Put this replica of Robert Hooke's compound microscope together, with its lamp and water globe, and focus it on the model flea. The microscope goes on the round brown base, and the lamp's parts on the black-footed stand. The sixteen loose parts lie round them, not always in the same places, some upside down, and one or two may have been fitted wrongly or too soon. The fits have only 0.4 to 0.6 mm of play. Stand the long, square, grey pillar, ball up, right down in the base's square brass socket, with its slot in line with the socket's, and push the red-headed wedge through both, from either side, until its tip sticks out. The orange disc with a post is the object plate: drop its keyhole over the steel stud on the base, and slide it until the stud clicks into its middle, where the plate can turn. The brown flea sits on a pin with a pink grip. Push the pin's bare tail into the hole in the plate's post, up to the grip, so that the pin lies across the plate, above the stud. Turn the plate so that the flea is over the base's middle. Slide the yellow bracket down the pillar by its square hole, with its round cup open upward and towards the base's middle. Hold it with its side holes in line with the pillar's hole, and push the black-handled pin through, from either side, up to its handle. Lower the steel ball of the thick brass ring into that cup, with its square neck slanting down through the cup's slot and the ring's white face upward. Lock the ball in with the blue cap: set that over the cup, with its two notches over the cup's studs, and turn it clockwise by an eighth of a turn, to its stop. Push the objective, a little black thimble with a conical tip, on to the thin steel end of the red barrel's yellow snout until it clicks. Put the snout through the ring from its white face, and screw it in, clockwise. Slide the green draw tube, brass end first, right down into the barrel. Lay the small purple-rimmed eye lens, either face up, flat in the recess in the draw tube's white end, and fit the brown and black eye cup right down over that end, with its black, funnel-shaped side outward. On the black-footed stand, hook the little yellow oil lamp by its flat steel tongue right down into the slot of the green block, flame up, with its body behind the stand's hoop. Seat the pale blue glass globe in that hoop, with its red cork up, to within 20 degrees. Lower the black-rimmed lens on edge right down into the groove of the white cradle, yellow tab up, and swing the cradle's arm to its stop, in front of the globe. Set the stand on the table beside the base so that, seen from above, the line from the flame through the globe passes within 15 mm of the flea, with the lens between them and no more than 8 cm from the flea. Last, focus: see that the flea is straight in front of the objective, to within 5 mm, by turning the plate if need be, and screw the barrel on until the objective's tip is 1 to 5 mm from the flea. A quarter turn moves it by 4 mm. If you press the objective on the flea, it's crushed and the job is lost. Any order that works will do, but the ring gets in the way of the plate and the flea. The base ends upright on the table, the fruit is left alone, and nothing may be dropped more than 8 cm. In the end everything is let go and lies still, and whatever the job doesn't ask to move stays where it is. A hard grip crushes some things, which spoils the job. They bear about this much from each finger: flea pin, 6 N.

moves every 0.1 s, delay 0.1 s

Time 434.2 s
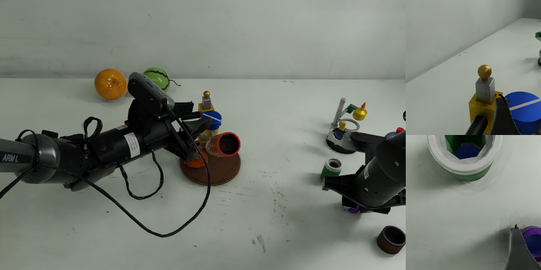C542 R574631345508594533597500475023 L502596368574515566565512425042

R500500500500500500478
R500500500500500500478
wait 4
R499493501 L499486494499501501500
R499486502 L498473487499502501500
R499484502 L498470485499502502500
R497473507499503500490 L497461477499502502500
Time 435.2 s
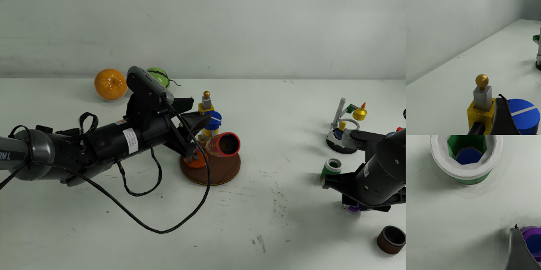C542 R574629346509594533597500476023 L502591367574515565564512424042

R495464513499506501490 L494457471498501504500
R491460520499509501490 L503464469498501505500
R488461522499511501490 L512474471499500505500
R487470518499510501490 L516487477499500504500
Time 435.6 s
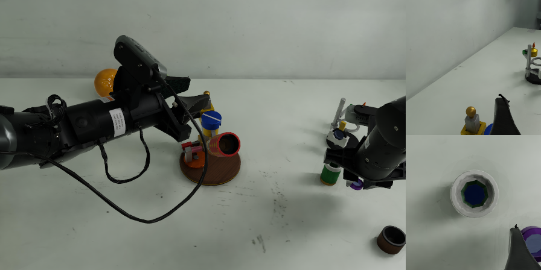C542 R574619352511594533595500469023 L501577360574517565563515424042

R487485514498510501490 L524500478498501505500
R487495513498511501490 L530506479498501505500
R487499515498511501490 L535510478498501505500
R489503511498509500490 L536512475498501506500
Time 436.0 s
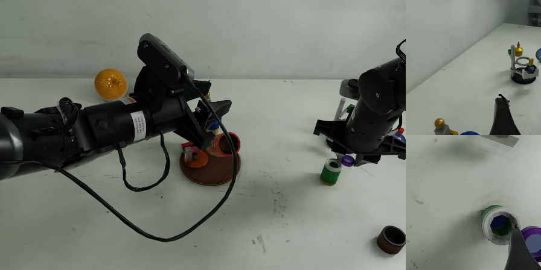C542 R570614359514594532591501458023 L510576353575522563561517422042

R492506507498506500490 L534513473497502506500
R494509504499504499490 L533516472497502507500
R496506501 L521512480497501505500
R496502499 L519513479497502505500
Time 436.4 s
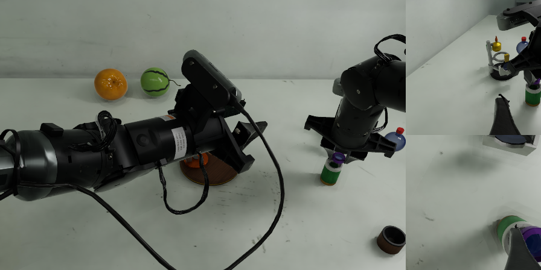C542 R569616362516594530587501451023 L522579345575527561558519420042

R496498499 L521515475496503506500
R496497499 L526518469496504507500
R496498499 L520515476497503506500
R496497499 L518516475497503506500
